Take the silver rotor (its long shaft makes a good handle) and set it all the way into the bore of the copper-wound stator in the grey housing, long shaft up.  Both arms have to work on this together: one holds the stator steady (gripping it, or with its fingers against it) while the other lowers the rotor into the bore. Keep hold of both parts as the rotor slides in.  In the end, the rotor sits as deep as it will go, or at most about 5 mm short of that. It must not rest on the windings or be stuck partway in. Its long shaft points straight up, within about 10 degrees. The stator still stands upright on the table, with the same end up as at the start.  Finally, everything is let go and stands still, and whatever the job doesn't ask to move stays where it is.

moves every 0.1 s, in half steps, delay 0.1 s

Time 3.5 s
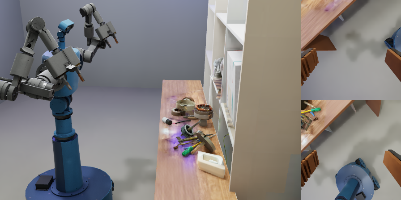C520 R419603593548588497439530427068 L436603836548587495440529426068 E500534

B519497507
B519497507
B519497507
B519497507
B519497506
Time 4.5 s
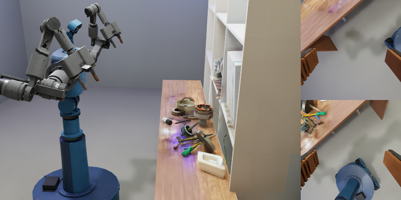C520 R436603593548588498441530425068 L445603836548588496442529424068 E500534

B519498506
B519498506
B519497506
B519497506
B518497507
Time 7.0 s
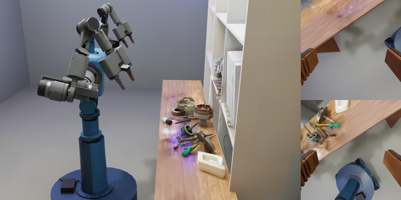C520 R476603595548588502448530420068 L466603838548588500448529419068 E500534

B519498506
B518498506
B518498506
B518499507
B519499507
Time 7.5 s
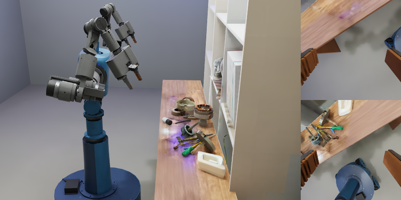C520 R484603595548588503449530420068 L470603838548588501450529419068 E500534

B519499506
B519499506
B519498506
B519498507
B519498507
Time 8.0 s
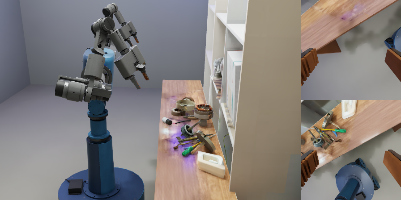C520 R493603596547588504450530419068 L474603839548588502451529418068 E500534

B519499507
B519499507
B519499506
B519499506
B519499506
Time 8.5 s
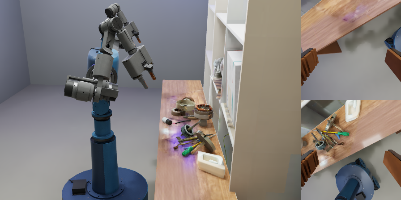C520 R501603598547588504451530418068 L479603840548588503452529417068 E500534

B514499505
B509499503
hold
hold
hold
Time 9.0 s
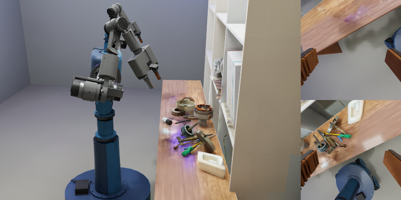C520 R506603598547588505452530418068 L481603840548588503453529416068 E500534

hold
R505506507 L516504486498500500500
R511512511500498502500 L531506473496500498500
R520520518502494502500 L556512448492500497500
R526526525502494502500 L576518428490500495500
R533536534502492504500 L588528415488502495500
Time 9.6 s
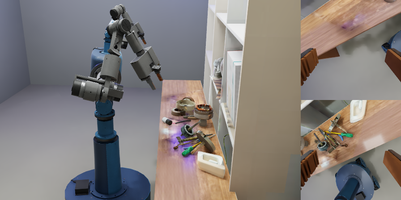C520 R509606602546588506454530416068 L490605832550587499454526415068 E500534

R540544540504490504500 L592536409486502497500
R543550545503490506500 L592544409486502497500
R545552547503490506500 L590548411487502495500
R547552547503490506500 L590554413487502493500
R547552547501490506500 L588560415487502493500
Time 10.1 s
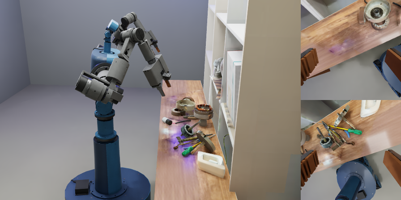C520 R520618613542590513460531414068 L515615809555583487454517413068 E500534

R547554549501488506500 L586564413487502491500
R545554549503488506500 L584564412485504488500
R545552547503490506500 L582566412483506486500
R547552547501490506500 L580566410484506484500
R547554549501488506500 L575564403482506482500
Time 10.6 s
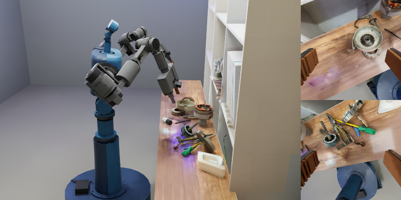C520 R533631625535592519468531411068 L538631786563573475454510412068 E500534

R545554549503488506500 L571562399480508480500
R545552549503488506500 L561556398480510478500
R547552549504488504500 L555548399478508478500
R547554549504490504500 L546540404478508478500
R545554549501490506500 L540538410478508478500
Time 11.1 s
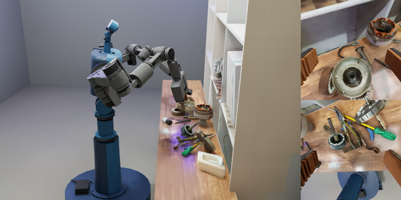C520 R546645638529592525476533409068 L556645760574553458449503414068 E500534

R545554549501488506500 L533534419480506478500
R545554549503488506500 L524534424484504478500
R543550547503490506500 L517534431486504478500
R539548544501490506500 L511536433486504478500
R532540538502492504500 L499544434490506481500
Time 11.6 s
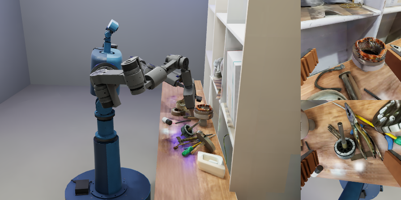C520 R558658650522593530483534407068 L564654740581529448446499416068 E500534

R527532531502494504500 L489550430492506483500
R518522522 L490542445493506487500
R510516515502496502500 L488532459497506490500
R505508507 L494516479499502494500
R502502502 L497504492
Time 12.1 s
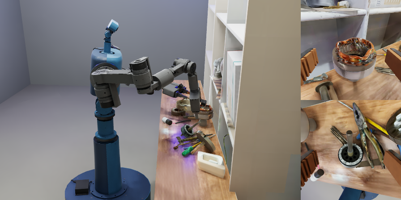C520 R564664656518593532487534407068 L562664727581516443443501418068 E500534

hold
hold
hold
R501518508500500502471
R502534514498500502471
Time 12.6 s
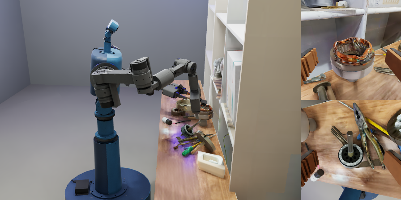C520 R564665657518593532487534407059 L562664726581515443442501418068 E500534

R504554523498498504490
R507566529
R507566529500498504500
R508562523
R506548517
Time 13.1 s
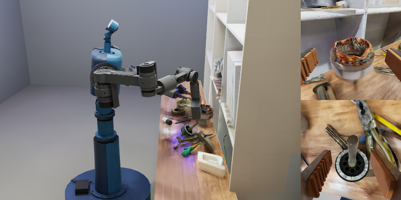C520 R565679663515594531487533407040 L562664726581515443442501418068 E500534

R503536512
R501518506
R500506502
hold
hold
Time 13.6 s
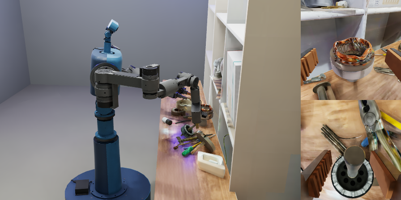C520 R566685665514594531487533406040 L562664726581515443442501418068 E500534

R500500500500500500460
R500500500500500500460
R500500500500500500485
R500500500500502500489
R500500500500502500489
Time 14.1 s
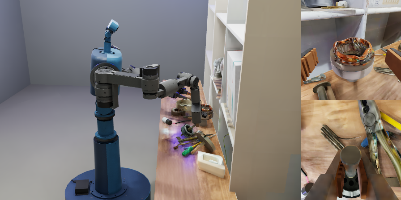C520 R566685664514594531487533406011 L562664726581515443442501418068 E500534

R500500500500500500489
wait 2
R496494504497500494490
R489488507492500485490
R481480510486498476490
R477472512483498470490
